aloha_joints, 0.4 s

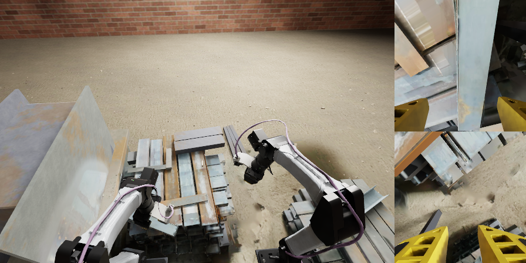R joints 14 88 76 -70 -8 -43, 282 -185 164, 10 18 -98, 85 -53 -1, 29. L joints -13 71 46 -64 0 97, 180 240 88, 2 0 -100, -94 35 -2, 65. Camera -110 63 858, 70 -4 -71, -7 -100 -1
[-0.232, 1.231, 0.800, -1.121, -0.005, 1.693, 0.68, 0.245, 1.539, 1.329, -1.219, -0.147, -0.750, 0.30]

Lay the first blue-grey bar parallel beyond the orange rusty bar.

[-0.198, 1.196, 0.779, -1.155, 0.002, 1.765, 0.69, 0.245, 1.540, 1.329, -1.219, -0.147, -0.750, 0.30]
